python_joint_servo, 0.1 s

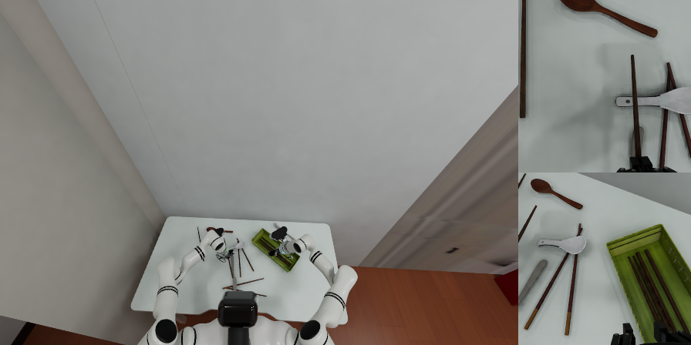R joints 47 81 -127 -74 78 57 1, 444 -133 119, 26 36 -89, 56 -81 -16, 28. L joints -60 -98 124 62 -57 -76 -65, 429 127 82, 18 -6 -98, 31 -94 11, 5. Camera -73 -64 1306, 70 1 -72, 1 -100 0
right.servo_j([0.820, 1.405, -2.212, -1.293, 1.370, 0.999, 0.019])
right.gripper.move(0.028)
left.servo_j([-1.051, -1.707, 2.170, 1.074, -1.002, -1.318, -1.129])
left.gripper.move(0.005)

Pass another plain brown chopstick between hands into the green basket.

right.servo_j([0.838, 1.393, -2.201, -1.381, 1.338, 1.020, 0.219])
left.servo_j([-1.063, -1.669, 2.115, 1.105, -1.072, -1.315, -1.042])
left.gripper.move(0.000)
